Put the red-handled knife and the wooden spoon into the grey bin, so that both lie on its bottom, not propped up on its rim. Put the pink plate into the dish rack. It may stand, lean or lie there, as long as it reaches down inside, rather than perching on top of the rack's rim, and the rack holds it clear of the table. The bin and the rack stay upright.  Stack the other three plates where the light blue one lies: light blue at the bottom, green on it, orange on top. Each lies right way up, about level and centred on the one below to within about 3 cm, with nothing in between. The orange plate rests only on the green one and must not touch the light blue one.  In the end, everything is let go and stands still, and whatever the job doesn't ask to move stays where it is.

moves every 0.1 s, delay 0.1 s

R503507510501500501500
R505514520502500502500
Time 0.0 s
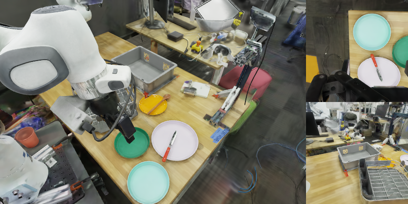C546 R474612324523597490431524568088e349515300

R511527540503499504492
R517537556505500505492
R522547569505500507489
R526552574505500508495
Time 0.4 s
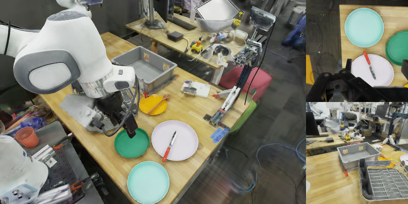C546 R474620337519598495429517568079e359512303

R530554577505500509491
R533555577505500509495
R535556577505501509489
R535556577504500508494
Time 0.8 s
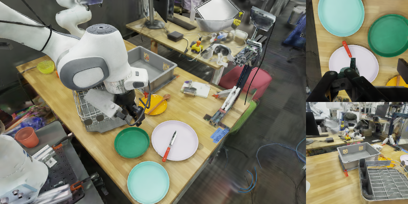C546 R478635360510600501427506569069e381509315

R535557577504499508489
R535557578505498508494
R536557578505497508490
R536557579506497507495
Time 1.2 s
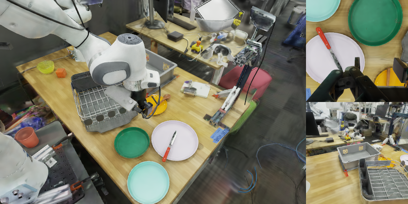C546 R483651382500600506427496569056e401514334

R536558579506497507491
R535558580507498507495
R534560579507498507489
R533560578507498508495
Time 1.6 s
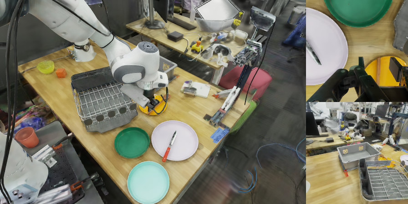C546 R489667405493599512427487567046e416526350

R531560571507498509491
R529559565507498509500
R524551547506498507500
R519542532506498506500
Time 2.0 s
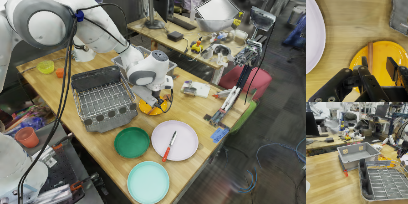C546 R494684423486598516427479565036e428542361

R513525518505499504500
R509511511504499503500
R507500507503499502500
R504494507502499502500
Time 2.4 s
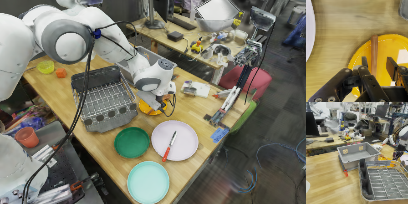C546 R497692426484597518428477565036e433551363

R502494506502499502500
R501495504502499502500
R501497503
hold
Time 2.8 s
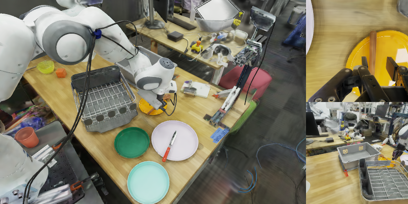C546 R497690428483597519427475564036e434552363

hold
hold
hold
hold
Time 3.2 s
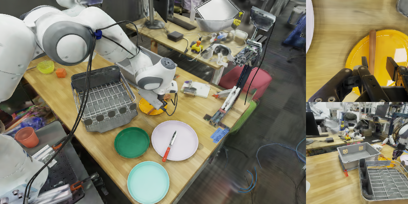C546 R497690428482596520427474564036e434552363

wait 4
R500508502500498500500
R499516504500497500500
R498522505500497500500
R497526506
R499525506
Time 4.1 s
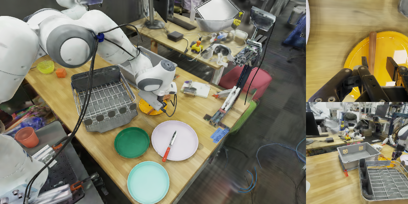C546 R496695429481596519426473562036e435555364

R500522506
R503517505
R504513505500499497500
R504509504500499497500
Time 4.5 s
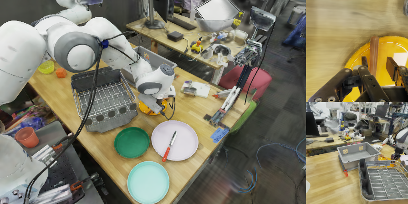C546 R494701430479596519426472561036e436559365

R504506503500500497500
R504504502500500497500
R504503502500500497500
R504502501500500497500
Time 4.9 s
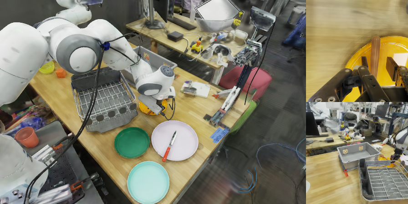C546 R495702430479596519426472561036e437560366

R504502501500500497500
R504502501500500497500
R503502501
hold
hold
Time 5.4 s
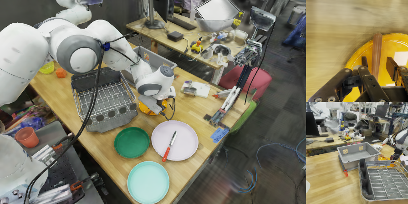C546 R496702431481596520426473561036e437561366

hold
hold
hold
R499499498
R499499498
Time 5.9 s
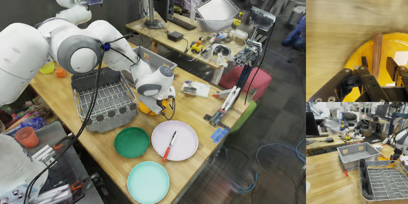C546 R496702431482596519425473561036e437561366

R499499498
R499499498
R499499498
R499499498499500500463
R499498498499500500463
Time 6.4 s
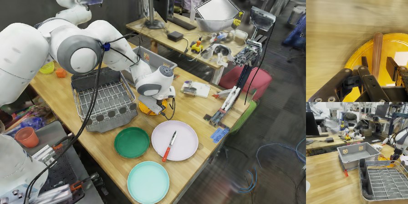C546 R496702431482596519425474561033e437561366

R499498498500500500467
R499498499500501500478
R499498499500501500486
R499498499500501500487
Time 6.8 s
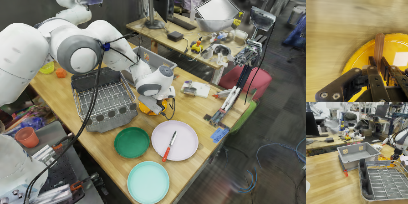C546 R496702431482596519425474560013e437560366

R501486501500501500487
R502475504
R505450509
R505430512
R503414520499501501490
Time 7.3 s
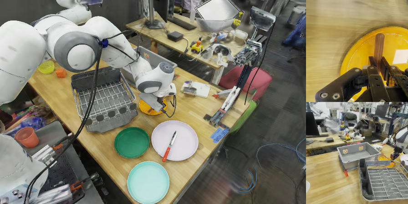C546 R498694433484597520425475561013e434556365

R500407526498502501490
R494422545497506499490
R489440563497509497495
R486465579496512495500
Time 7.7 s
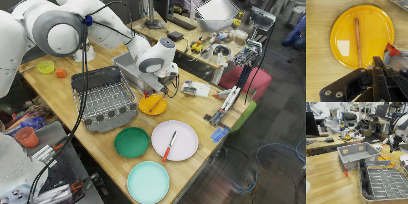C546 R499668445488597521427477564000e427546365

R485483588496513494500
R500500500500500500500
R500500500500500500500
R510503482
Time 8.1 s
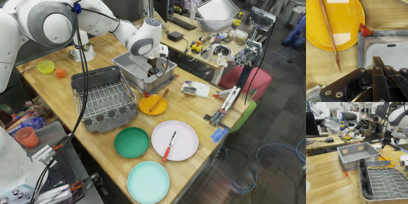C546 R492663460493598519430482569000e422546371

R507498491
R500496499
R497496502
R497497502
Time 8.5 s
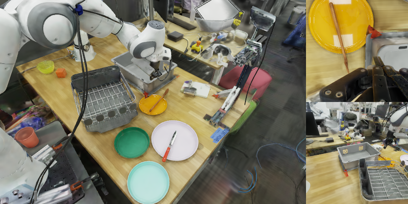C546 R495663457494598519432482571000e423545369

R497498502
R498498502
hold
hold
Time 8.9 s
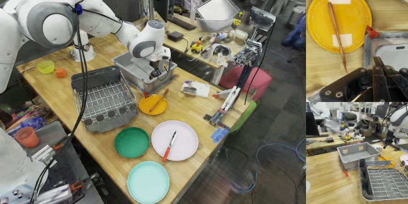C546 R494662458493598520430481569000e423545369

hold
hold
hold
hold
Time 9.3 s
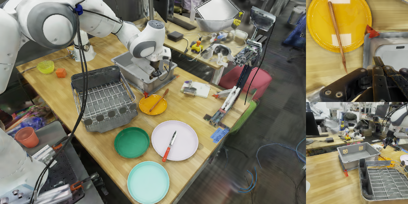C546 R494662457493598520430481569000e423545369

hold
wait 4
R502509492498498499514
R504518484497496498505
R510536470494492497513
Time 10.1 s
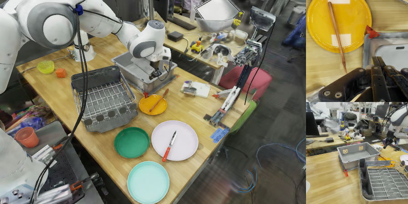C546 R494663456492598520429481568011e424545369

R517551459492488494505
R521563457492487493516
R521570460492487493507
R517561474494490494507
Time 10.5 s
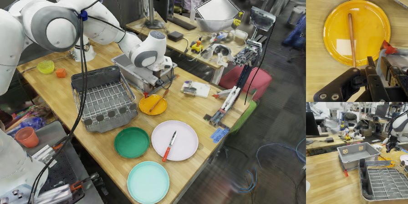C546 R497677443494599512422488561024e426548369

R514550486496493495500
R511531497498496496500
R511516503499497496500
R512507505499498496500
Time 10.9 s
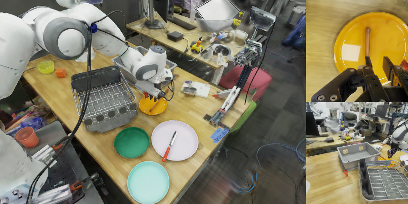C546 R498689439495599509419491557025e429554370

R512504506499498497500
R511504505499499497500
R510505505499499497500
R508506504
